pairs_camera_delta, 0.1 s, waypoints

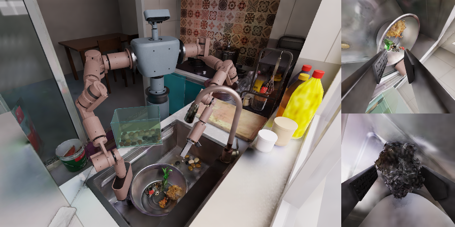R -229 433 929, 0 80 60, 10 -60 80, 79. L 66 216 929, -52 85 -9, -1 -12 -99, 30. Camera 706, 0 -83 -56

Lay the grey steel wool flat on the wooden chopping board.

R: position x=+0 y=+1 z=+1 rotation rx=+0.1 ry=+0.0 rz=-0.1 grip=+1 | L: position x=+0 y=+1 z=-1 rotation rx=-0.6 ry=-0.3 rz=-0.4 grip=+1
